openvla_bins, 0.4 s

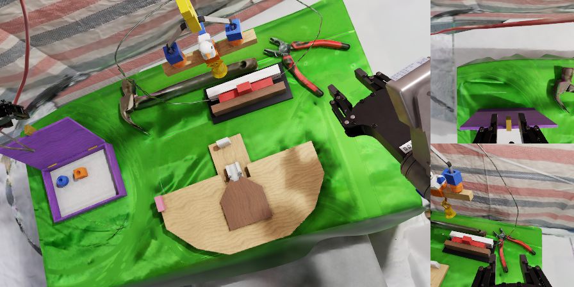R 186 -80 496, -34 -66 67, 85 -52 -9, 34. L -364 -45 646, 14 -8 99, 91 -37 -15, 30. Camera 713, -22 -15 -96

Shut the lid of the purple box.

128 128 128 128 128 128 125 136 133 155 129 128 127 50
